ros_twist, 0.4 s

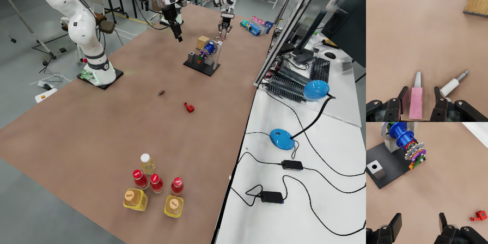R 421 -242 295, 38 11 -92, 70 -68 21, 63. L 540 524 29, 14 -60 -79, -98 -22 -2, 44. Camera 834 -1081 767, -20 53 -83, 89 44 6

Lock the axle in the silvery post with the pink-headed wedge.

right_twist: {linear: {x: 0.003, y: 0.001, z: 0.000}, angular: {x: 0.00, y: 0.00, z: 0.00}}
right_gripper: {position: 0.063}
left_twist: {linear: {x: 0.001, y: 0.001, z: -0.001}, angular: {x: 0.00, y: -0.01, z: 0.00}}
left_gripper: {position: 0.000}
